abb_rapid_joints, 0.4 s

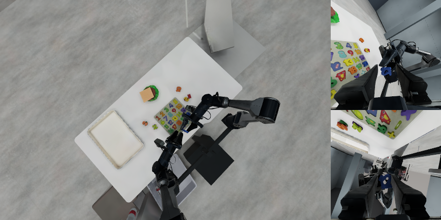R joints 26 94 -47 79 63 37, 193 6 175, -19 89 -41, -91 -31 -26, 32. L joints -20 79 -18 64 -62 -93, 204 54 200, 31 -93 -18, -38 -29 88, 45. Camera 290 79 943, 9 -8 -99, -66 -75 0
T_ROB_R: MoveAbsJ [26.2,93.5,-47.1,79.3,63.1,37.2], vmax, fine, tool0;
T_ROB_R: g_MoveTo 32.1;
T_ROB_L: MoveAbsJ [-20.1,78.7,-18.4,64.0,-62.3,-93.2], vmax, fine, tool0;
T_ROB_L: g_MoveTo 45.0;

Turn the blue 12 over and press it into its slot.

T_ROB_R: MoveAbsJ [29.9,96.2,-50.6,67.1,62.9,43.2], vmax, fine, tool0;
T_ROB_R: g_MoveTo 28.2;
T_ROB_L: MoveAbsJ [-18.5,80.7,-24.2,61.1,-51.4,-89.0], vmax, fine, tool0;
T_ROB_L: g_MoveTo 47.1;
